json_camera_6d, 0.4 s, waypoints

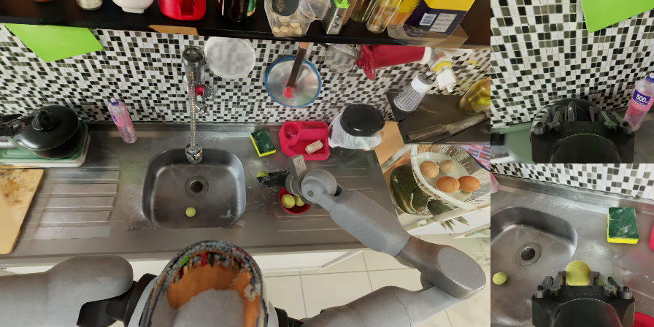R 65 48 1043, -48 -6 88, 84 -31 44, 38. L -680 -145 858, 5 -47 88, 99 16 3, 40. Camera 1113, 11 -49 -87
{"right": {"position": [0.065, 0.048, 1.043], "rotation": [-0.245, -0.948, -0.202, 0.844, -0.311, 0.437], "gripper": 0.038}, "left": {"position": [-0.680, -0.145, 0.858], "rotation": [0.156, -0.867, -0.473, 0.987, 0.161, 0.031], "gripper": 0.040}}

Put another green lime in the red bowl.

{"right": {"position": [0.167, 0.067, 1.028], "rotation": [-0.017, -0.996, -0.082, 0.949, -0.042, 0.313], "gripper": 0.000}, "left": {"position": [-0.680, -0.145, 0.858], "rotation": [0.156, -0.867, -0.473, 0.987, 0.160, 0.031], "gripper": 0.040}}
